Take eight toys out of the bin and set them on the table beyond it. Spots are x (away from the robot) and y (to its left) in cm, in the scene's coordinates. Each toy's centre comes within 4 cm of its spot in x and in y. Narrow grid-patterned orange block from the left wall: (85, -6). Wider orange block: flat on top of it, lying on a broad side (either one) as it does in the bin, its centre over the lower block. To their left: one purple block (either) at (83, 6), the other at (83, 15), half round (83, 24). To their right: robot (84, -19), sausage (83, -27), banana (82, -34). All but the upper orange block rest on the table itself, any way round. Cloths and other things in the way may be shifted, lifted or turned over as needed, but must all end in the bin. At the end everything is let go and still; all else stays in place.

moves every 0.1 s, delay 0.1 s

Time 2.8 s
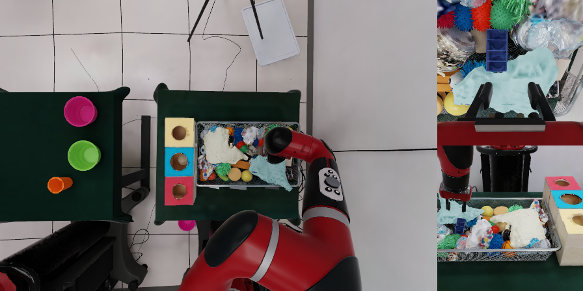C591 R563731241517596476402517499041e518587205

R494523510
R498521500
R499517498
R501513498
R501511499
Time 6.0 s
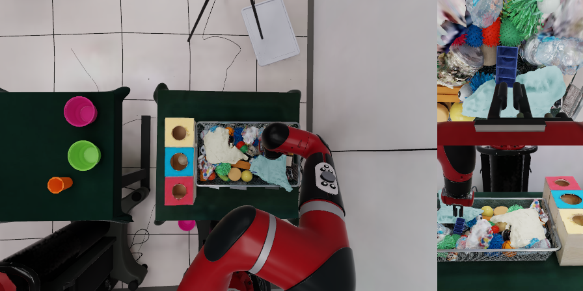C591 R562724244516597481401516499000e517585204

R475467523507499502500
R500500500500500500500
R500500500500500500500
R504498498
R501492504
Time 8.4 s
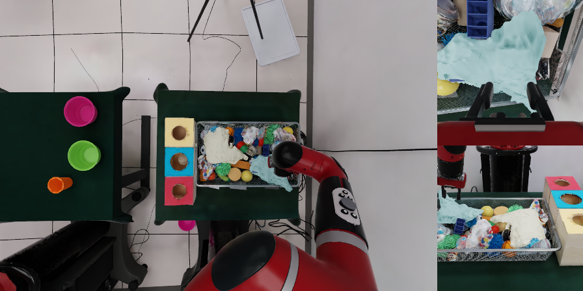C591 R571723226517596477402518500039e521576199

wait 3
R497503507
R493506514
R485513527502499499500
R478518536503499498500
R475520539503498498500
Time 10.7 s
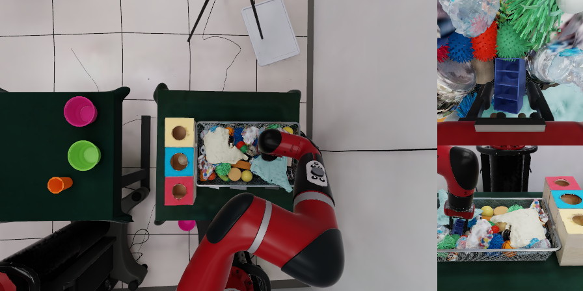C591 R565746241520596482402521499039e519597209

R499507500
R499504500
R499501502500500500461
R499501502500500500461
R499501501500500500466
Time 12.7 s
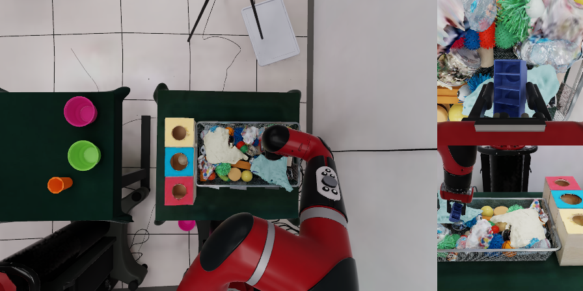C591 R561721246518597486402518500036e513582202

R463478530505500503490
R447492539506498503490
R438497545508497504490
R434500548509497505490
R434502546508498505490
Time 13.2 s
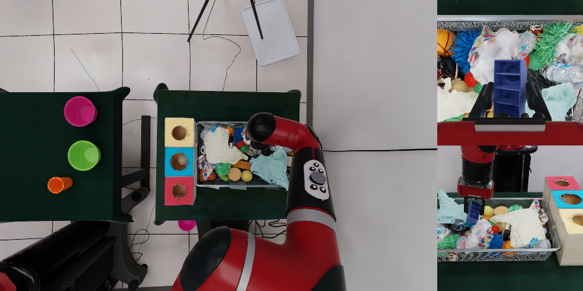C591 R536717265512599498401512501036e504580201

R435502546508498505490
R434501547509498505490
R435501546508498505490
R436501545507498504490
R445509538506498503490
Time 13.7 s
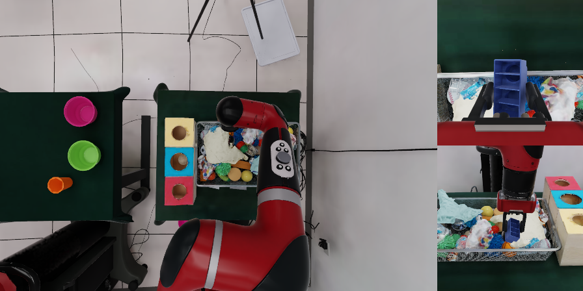C591 R510718285505599510400505501036e495587203

R452516531505498503490
R469534519504498503490
R482547512504499503490
R493555502503499502490
R499554499502500502490
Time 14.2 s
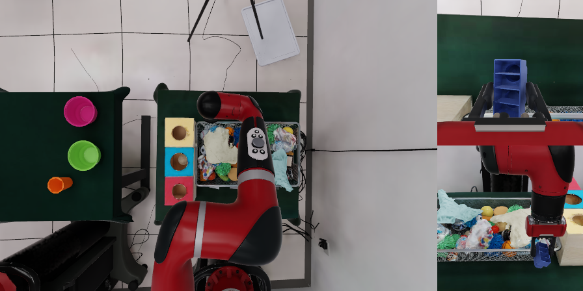C591 R495734295501598519400501499036e490600208

R502546498
R502540499
R501528500
R501520500
R501514501
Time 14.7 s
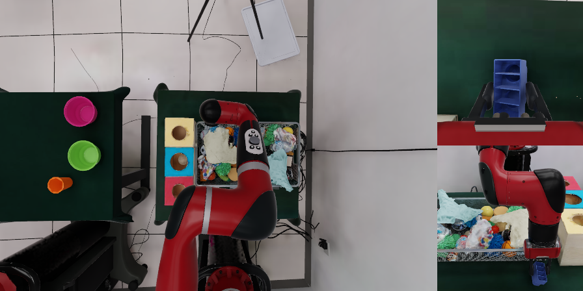C591 R495751294500598519400500499036e492613212

R501512502
R501507501
R501503501
R501502500500500500514
R501502500500500500508
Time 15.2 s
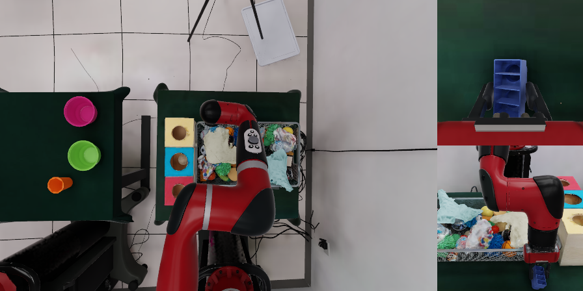C591 R495754295500598519400500499039e492616212

R501502500500500500506
hold
hold
hold
R501492500
R501484500
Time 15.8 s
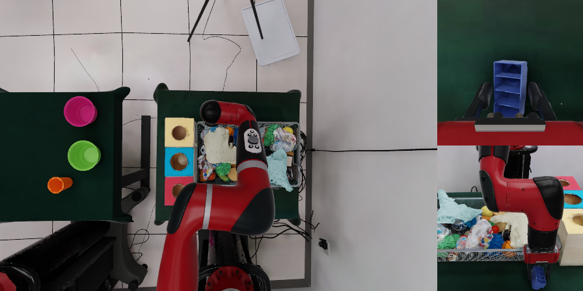C591 R495754294500598519400500499043e492614212

R501469501
R501459501
R502447501499501500500
R503440500
R511446495499501500460
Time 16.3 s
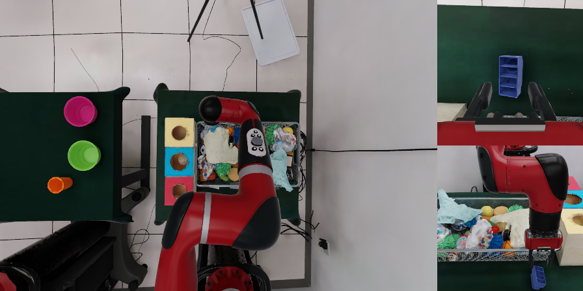C591 R496734294499598518400500500043e493601209

R518456488498501500460
R535474475497502500472
R548486467497503499492
R559495458495503500500
R563499454495503500500
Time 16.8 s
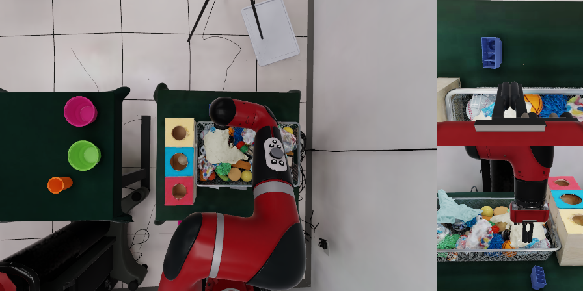C591 R511723282500599513400500500000e501586203

R566500454495504500500
R564500452495504500500
R564499453496504500500
R565499452495504500500
R563499454496504500500
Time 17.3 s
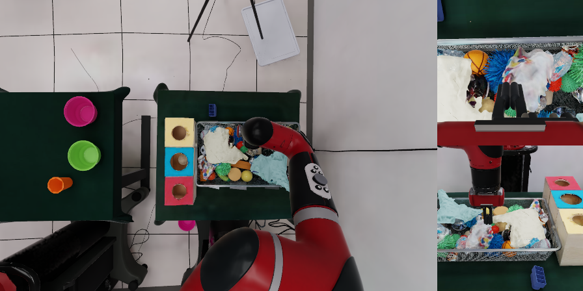C591 R540723260500600505400500504000e520577199

R561500456496503500500
R552500462497503500500
R544500468498503500500
R530499477
R520499484
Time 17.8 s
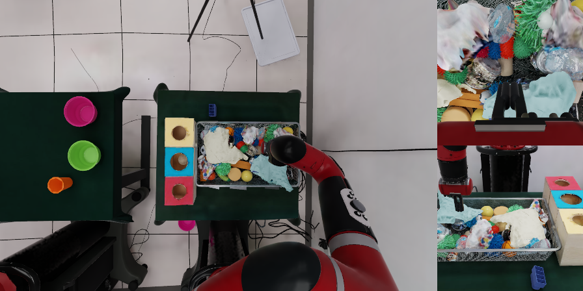C591 R563723244500600501400500507000e536573194

R510499492
R504499497
hold
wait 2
R498507500
R496516501500499500500
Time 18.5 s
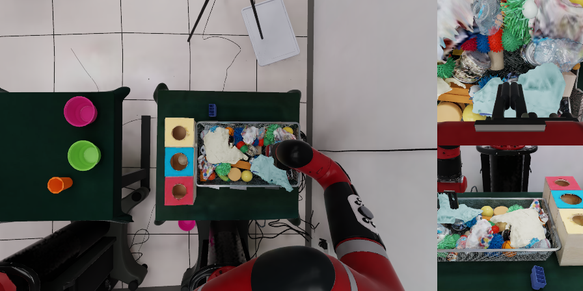C591 R564724243501600501400500508000e539574194

R493529501499497501500
R490537503499496501500
R488540502
R488539500
R490535499
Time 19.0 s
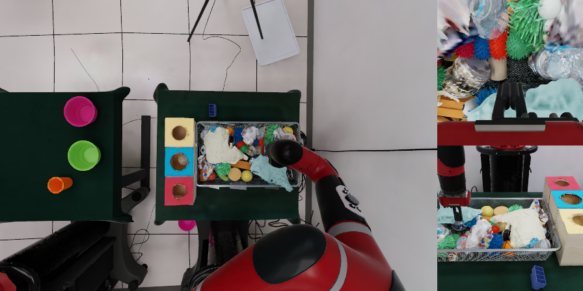C591 R561740243500600500400500504000e541583200

R491532500
R493524500
R494517500
R496513500
R496512501
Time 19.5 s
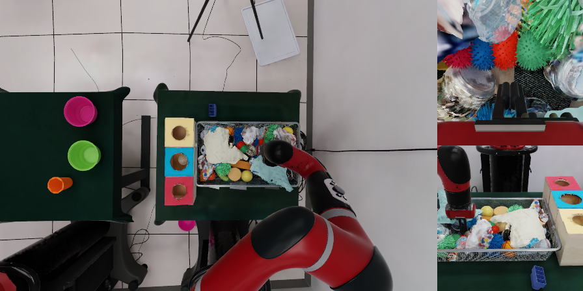C591 R559750243500600500400500504000e542592204

R497508500500500500540
R498504500500500500540
R499501501500500500537
R499501501500500500517
R499501500500500500505
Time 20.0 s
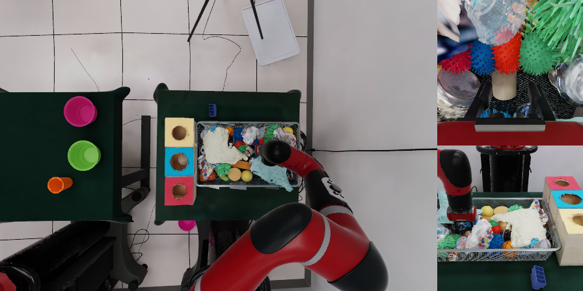C591 R559752243500600500400500504045e542594205

hold
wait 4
R498504500
R498507500
R498510500
R498510500
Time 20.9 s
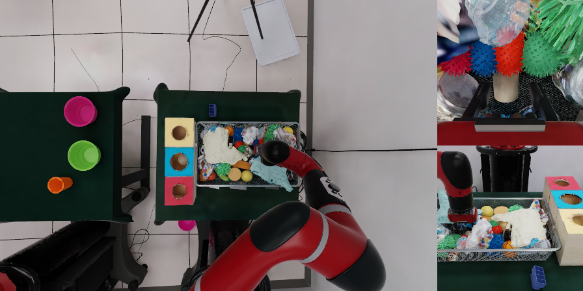C591 R558754243500600500400500504046e542596205

R498510500
R498509500
R499506500
R500502500
R501500501500500499460
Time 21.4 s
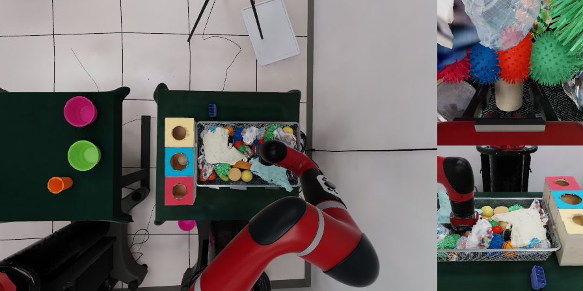C591 R557758243499600500400499504046e542598206

R501500501500500499460
R501500500500500500468
R502500500500500500469
R502500500500500500469
hold
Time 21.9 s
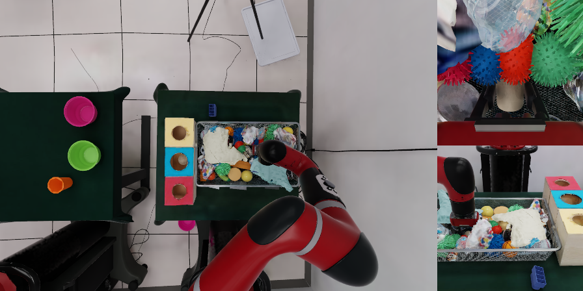C591 R557758243500600500400500504033e541598206

hold
hold
hold
R501498495
R500496491
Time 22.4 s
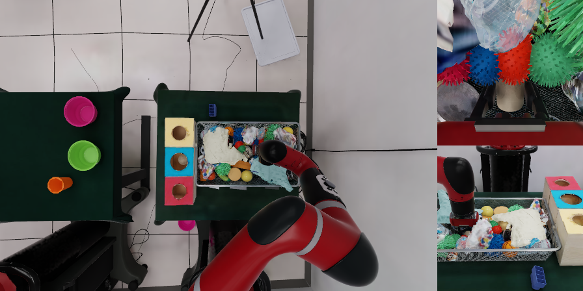C591 R557758243500600500400500504033e542597206

R500488492
R500480496
R501472500
R500468501
R500459502
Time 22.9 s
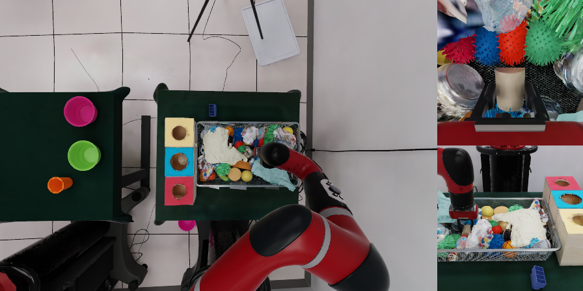C591 R557747241500600500400500504033e540587202

R499452502
R498444505
R495440506501500501490
R483451515
R473464522
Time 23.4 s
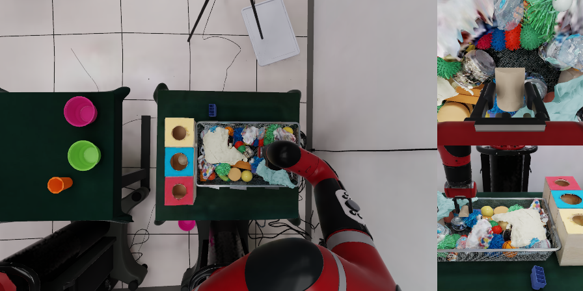C591 R556724242499600500400499505033e533575196

R456482532501498501490
R447492540
R441499544500497501490
R438502544500497502490
R438502544501497502490
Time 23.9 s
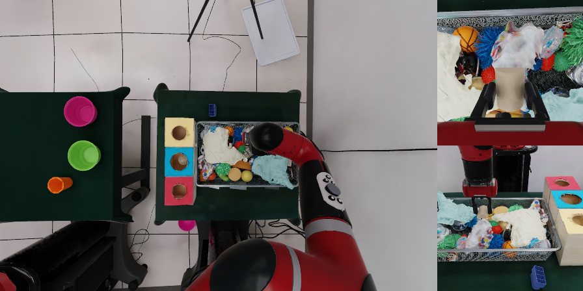C591 R533720260497600500400497504033e518576198

R439502542
R438501543500498501490
R437501544500498502490
R438502543501497502490
R438503541501497501490
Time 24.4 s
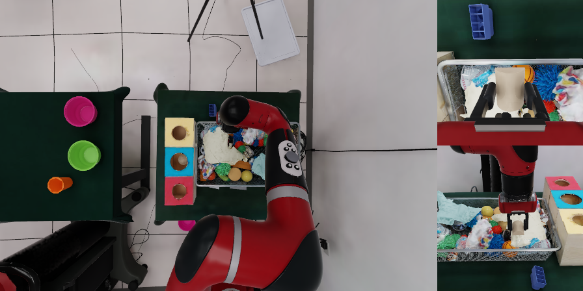C591 R506720280494600499400494502033e500589205

R433505537500498501490
R428507535501498502490
R423512528501497502490
R421514521500497502490
R424516515
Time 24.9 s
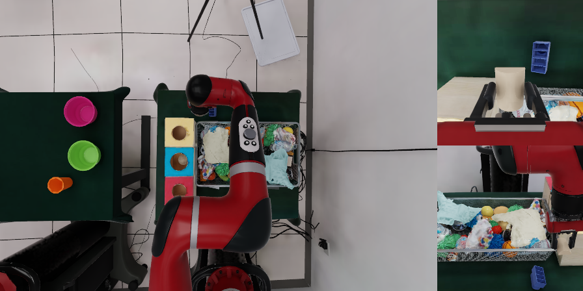C591 R475724295492600499400492501033e484607208

R429516513
R448525508
R462533506501498501490
R481545500
R491550499
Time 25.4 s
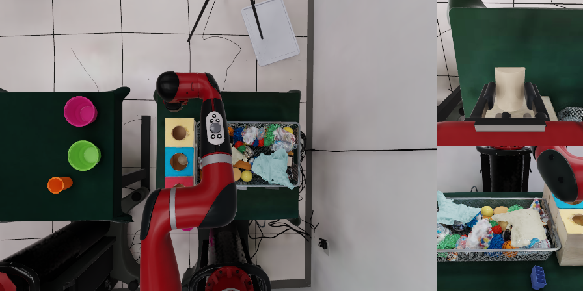C591 R453739300491600500400491499033e471633207

R496547498
R496541498
R496529499
R496521500
R496514501
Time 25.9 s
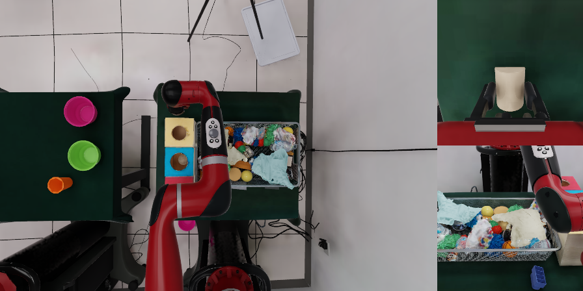C591 R454755299492600499400492499033e470652206

R494511501
R494505501
R497499503
R498497503501500502514
R499498501500500501510
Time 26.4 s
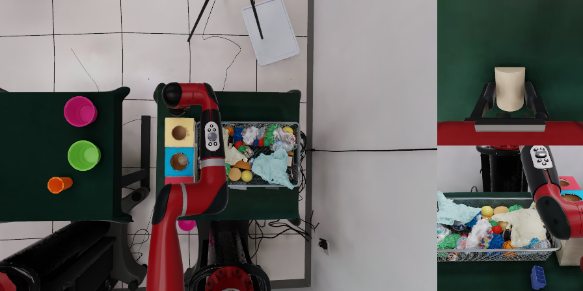C591 R452757299489599499401489499033e470656205

R502501499500500499508
R498499500
hold
hold
R498500499
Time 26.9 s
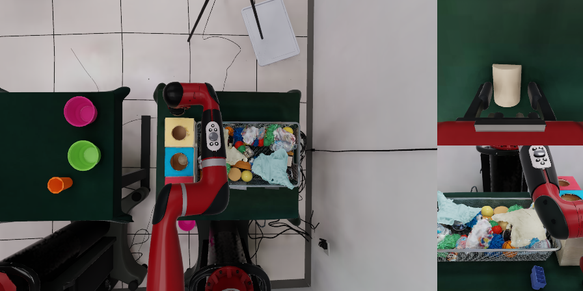C591 R453757299490599500401490499042e470656205

R498500499
R498500500
R498501500
R497499500
R498498500
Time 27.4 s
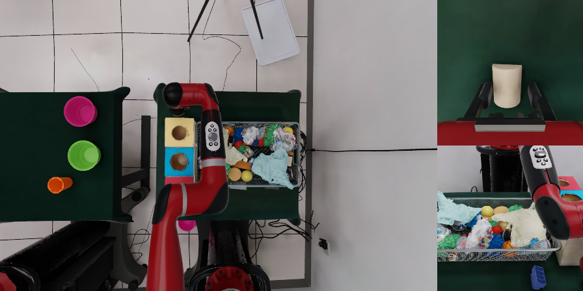C591 R452758299490600500401490499042e470656205

hold
hold
hold
R499492499
R499484500
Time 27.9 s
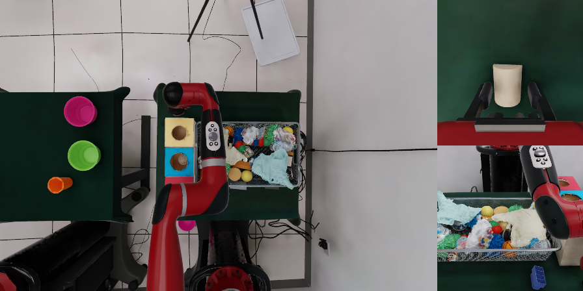C591 R452755299488599500401488499042e471650206

R505471500500498498500
R508461499500496499500
R515446500500492499500
R521438501500489499500
R531439501501487499500
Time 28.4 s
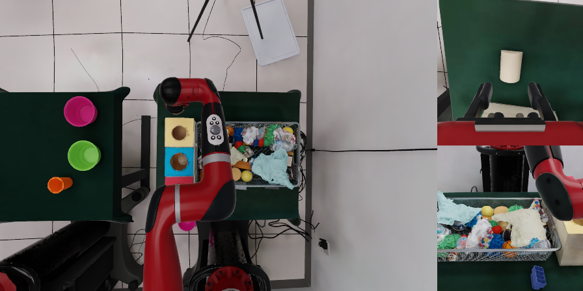C591 R455737298490599498401490488042e474630209

R538445498502485499500
R553463492501484499500
R563476489501483499500
R570489482501481499500
R569494478501480499500
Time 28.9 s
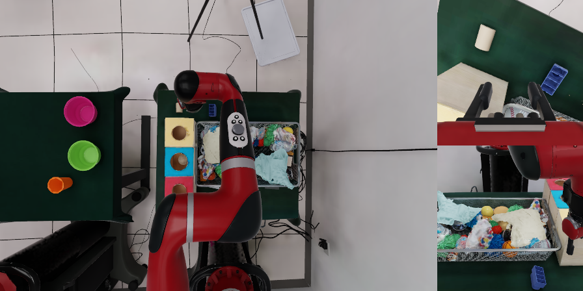C591 R479722294492600498411492454042e488604208

R567495470501478499505
R565496465501477499505
R565496459500476499500
R565496457501475499500
R564496455501476499500
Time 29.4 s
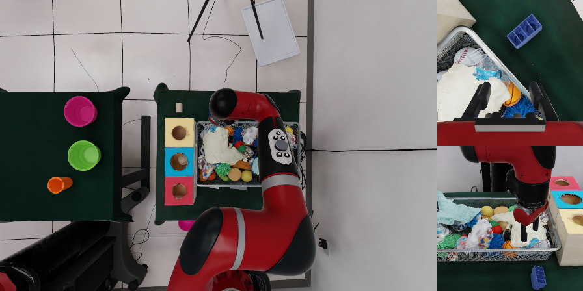C591 R512722274496600498446496416046e513585203

R565497454501476500500
R564497455501477500500
R565497455501478499500
R565497456501479499500
R564497456501480500500
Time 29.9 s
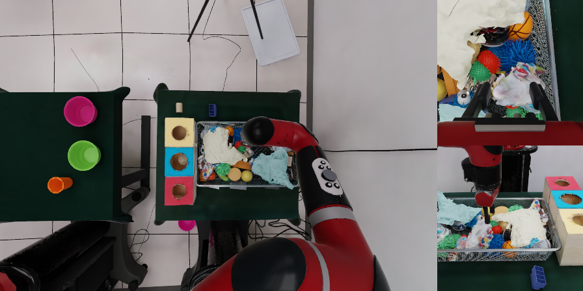C591 R538721255499600498485498401046e536574195

R563498456501483500500
R562498457501486500500
R552498465501490500500
R543498471501493500500
R529498481501496500500
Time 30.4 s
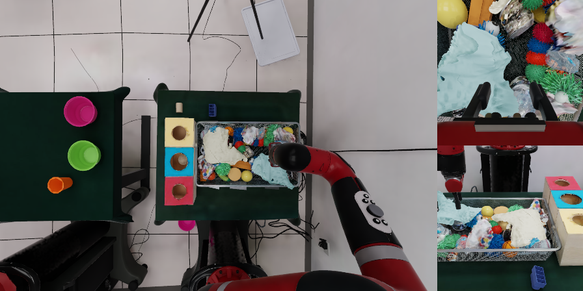C591 R564721237499600500511500401046e557569184

R519498487500498500500
R509498495
R503498499
hold
hold
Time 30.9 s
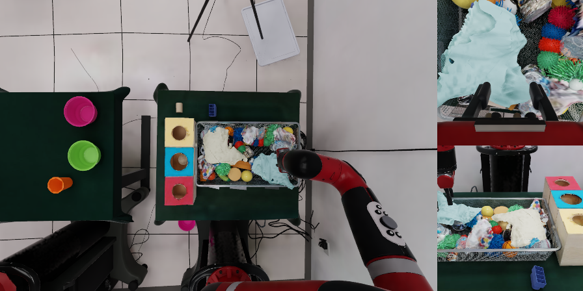C591 R569721233499600500513500401046e562568181

hold
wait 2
R498507501
R496513502
R491524503
R489530504
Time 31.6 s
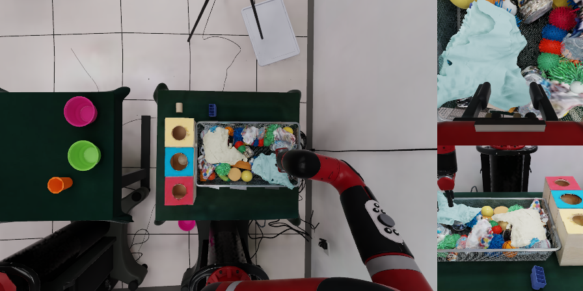C591 R568725234500600500513500401046e563571183

R490531502
R493527502
R497520501
R499515501
R500512500
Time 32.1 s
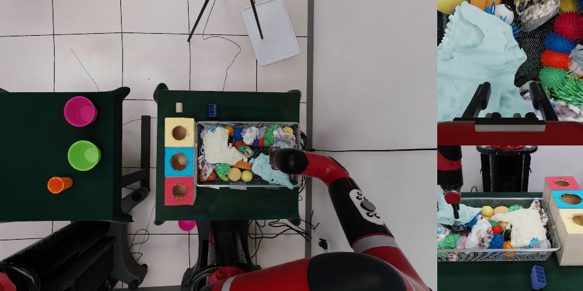C591 R565736235499600500513500401046e564578188

R500511500
R500510500
R500509501
R500508501
R500508501
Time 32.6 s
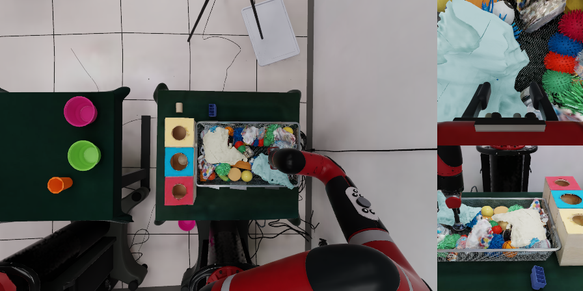C591 R565740235499600500513500401046e565582190

R500509500
R500509500
R500507500
R500504499
R500502499500500499460
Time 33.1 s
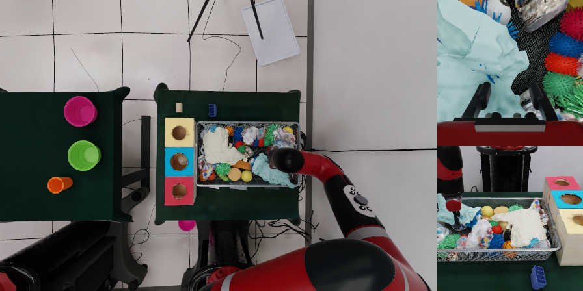C591 R565743235499600500513500401039e565584191

R500502499500500499460
R499502500500500500468
R499502500500500500487
R499502499500500500489
R499501500500500500489
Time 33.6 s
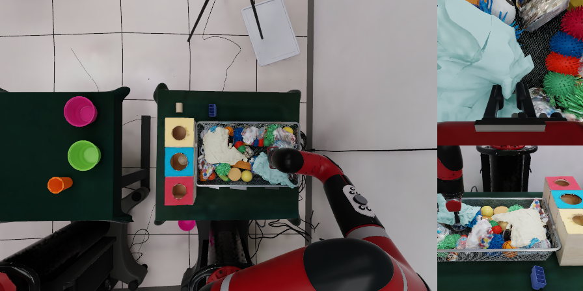C591 R565743235500600500513500401013e564583191

R499501500500500500489
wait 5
R499494499
R500486499
R501473502
R502465506
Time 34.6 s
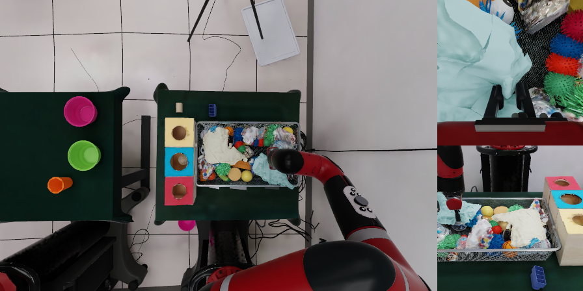C591 R565739234499600499513499401011e563581190

R504464516501500500491
R505467525501500500491
R506474541501500500491
R508478553
R505485555
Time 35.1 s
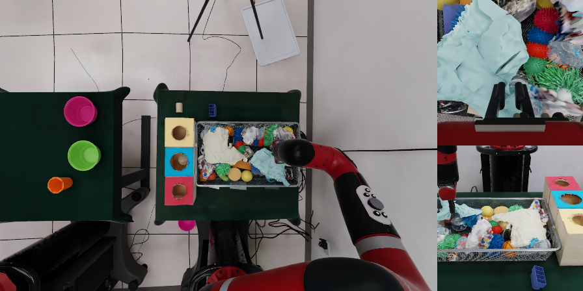C591 R567725247499600498513498401011e560577189

R503491549
R503504535
R503515525
R502519511
R501516505
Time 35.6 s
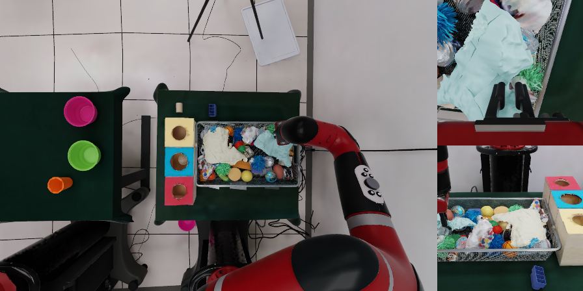C591 R569728262499600499513499401011e559584195

R501507502500500500537
R501501502501500499537
R501497502501500499529
R500497501500500500509
R501497500
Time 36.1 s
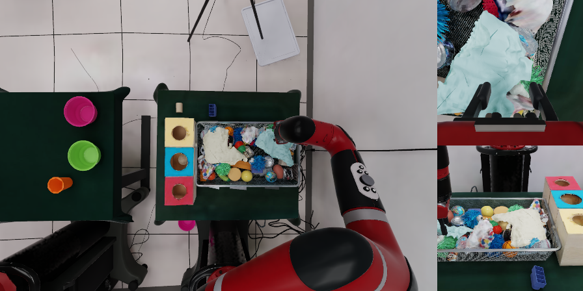C591 R569730262500600500513500401046e559587196

R501498500
R501498501
R501498501
R501498501
R501498501
R501498501
R501498501
R501498501
R501491500
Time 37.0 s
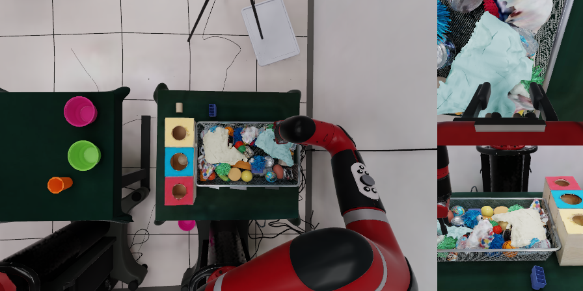C591 R569729262500600500513500401046e559585195

R501484500
R499475496500502500500
R498471491500503500500
R496479477500504500500
R495489465500505500500
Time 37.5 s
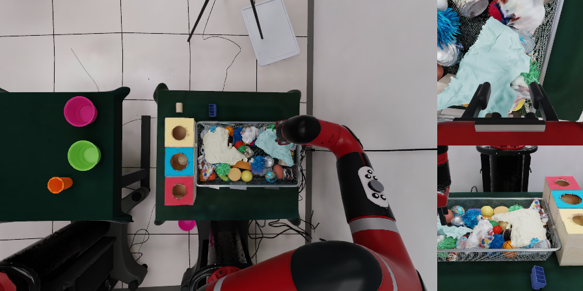C591 R567718260499600501510501400046e557578191

R492501446499506500500
R490507437499507500500
R489510431498507500460
R489510432498507500460
R491508442499505500468
